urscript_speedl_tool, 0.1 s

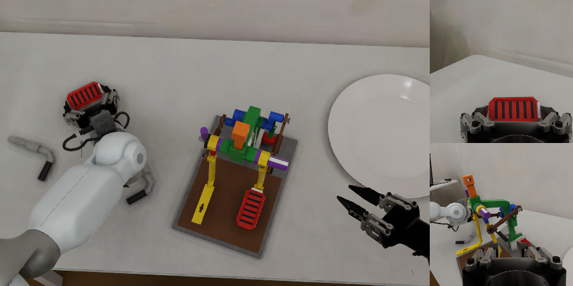R 237 871 300, -67 37 64, 73 17 67, 34. L -314 1075 624, -46 43 77, 86 0 51, 89. Camera 1092, 0 91 42, 100 0 0

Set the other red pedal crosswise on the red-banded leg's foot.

speedl(in_tool([0.000, 0.000, 0.000, 0.00, 0.00, 0.00]), a=5) # right
rq_move(155) # right
speedl(in_tool([-0.003, 0.008, -0.004, 0.05, -0.04, -0.08]), a=5) # left
rq_move(116) # left
